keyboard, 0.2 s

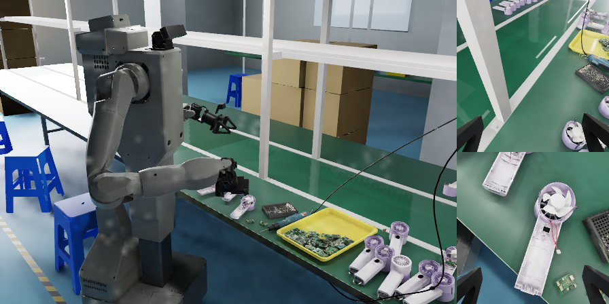R 25 765 1586, 16 79 60, 99 -10 -13, 89. L 15 608 1989, 88 35 -32, -34 -2 -94, 89. Camera 879, 0 34 94, 100 0 0

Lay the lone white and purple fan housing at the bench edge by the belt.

R> d9 f2 w17 k3 q9 l2 L> s1
